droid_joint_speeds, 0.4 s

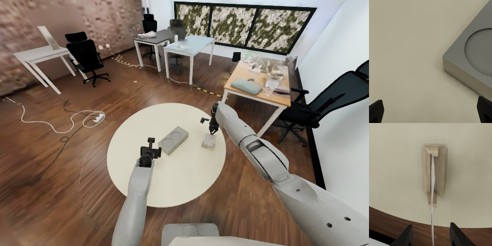R joints -49 -9 35 36 53 -28 91, 710 -160 168, -22 6 -97, 93 -28 -23, 35. L joints -6 8 0 -95 0 39 0, 587 285 133, 76 8 -64, -2 -99 -14, 89. Torso joints -127. Base. Camera 159 63 893, 66 -1 -75, -1 -100 1

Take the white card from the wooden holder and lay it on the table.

[0.00, 0.01, 0.15, -0.08, -0.19, 0.01, -0.11, 0.60, 0.00, 0.00, 0.00, 0.00, 0.00, 0.00, 0.00, 0.01, 0.000, 0.000, 0.000, 0.000]
